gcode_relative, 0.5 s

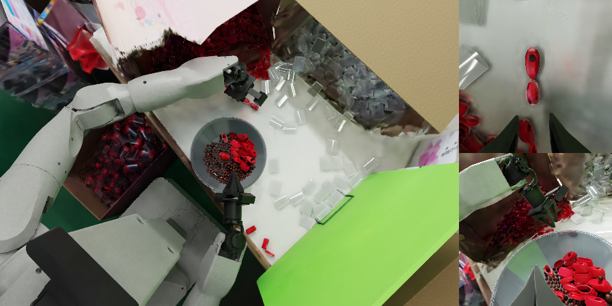R 419 -42 208, 74 65 -15, 54 -72 -44, 0. L 665 132 71, 4 -21 -98, -99 -10 -2, 30. Camera 385 -68 1225, 7 8 -99, 68 -74 -1

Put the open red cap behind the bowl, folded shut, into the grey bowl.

T2 G91 G1 X2.8 Y0.5 Z-6.7 A-0.7 B0.1 C-0.8 S31.0
